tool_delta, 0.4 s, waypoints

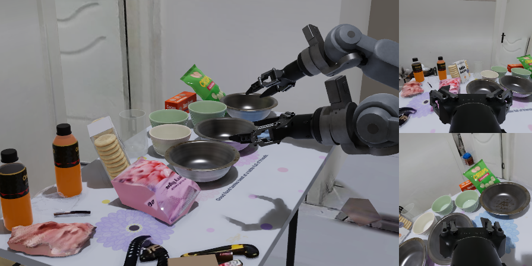R 158 441 1415, -68 58 44, 70 34 63, 62. L 89 397 1018, -79 27 55, 58 1 82, 102. Camera 575, 0 37 93, 100 0 0

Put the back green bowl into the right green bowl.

R512438581475478542469
